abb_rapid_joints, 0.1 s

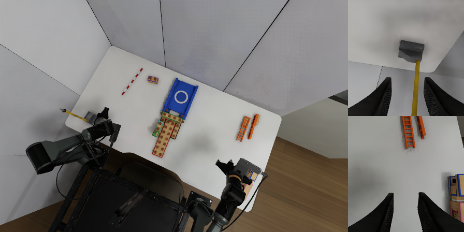R joints -13 56 -44 2 48 -5, 251 -353 235, 53 -7 -85, -12 -99 0, 28. L joints -30 73 -33 34 73 37, 169 352 151, 7 58 -81, -99 -7 -13, 38. Camera 153 -96 1151, 20 10 -97, 42 -91 0
T_ROB_R: MoveAbsJ [-13.1,56.3,-43.8,1.7,48.1,-4.8], vmax, fine, tool0;
T_ROB_R: g_MoveTo 27.7;
T_ROB_L: MoveAbsJ [-30.3,73.3,-33.0,34.3,72.6,37.1], vmax, fine, tool0;
T_ROB_L: g_MoveTo 37.7;

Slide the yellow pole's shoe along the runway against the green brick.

T_ROB_R: g_MoveTo 28.2;
T_ROB_L: MoveAbsJ [-23.4,71.0,-23.7,43.9,70.6,44.5], vmax, fine, tool0;
T_ROB_L: g_MoveTo 37.4;
